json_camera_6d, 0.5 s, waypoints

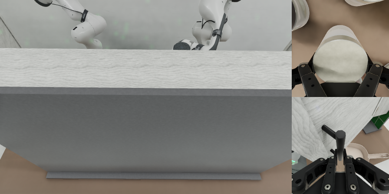R -665 -235 826, 70 61 37, -34 74 -57, 16. L 140 9 969, -1 60 80, -87 39 -31, 77. Camera 879, 1 -60 -80
{"right": {"position": [-0.665, -0.235, 0.826], "rotation": [0.622, -0.278, -0.732, -0.343, 0.744, -0.573], "gripper": 0.016}, "left": {"position": [0.140, 0.009, 0.969], "rotation": [0.501, 0.695, -0.515, -0.865, 0.395, -0.309], "gripper": 0.077}}

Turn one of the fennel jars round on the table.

{"right": {"position": [-0.663, -0.232, 0.821], "rotation": [0.613, -0.284, -0.737, -0.342, 0.746, -0.571], "gripper": 0.000}, "left": {"position": [0.143, 0.005, 0.970], "rotation": [0.501, 0.695, -0.515, -0.865, 0.397, -0.306], "gripper": 0.037}}
